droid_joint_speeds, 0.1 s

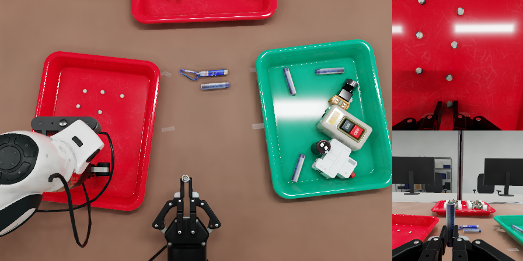R joints 70 48 17 -111 -101 82 156, 308 15 109, 100 -1 -1, -1 -100 0, 12. L joints -20 18 -17 -146 14 161 -49, 340 235 17, 0 0 -100, -2 -100 0, 20. Camera 307 -18 865, 14 2 -99, -2 -100 -2

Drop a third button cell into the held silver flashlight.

[0.00, 0.00, 0.00, 0.00, 0.00, 0.00, 0.00, 1.00, 0.01, 0.00, 0.00, 0.01, 0.00, -0.01, 0.01, 0.78]
